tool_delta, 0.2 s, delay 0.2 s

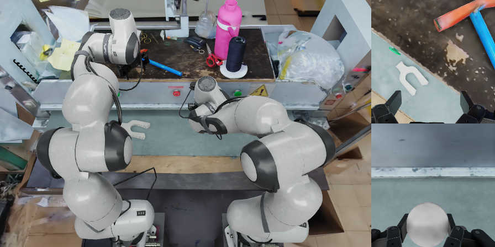R 64 969 655, 0 96 30, 100 0 -1, 59. L -252 787 749, -7 98 16, 82 -3 57, 88. Camera 1203, -2 86 51, 100 2 0

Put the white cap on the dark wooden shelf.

R523492432499502500461 L464456499494502521499
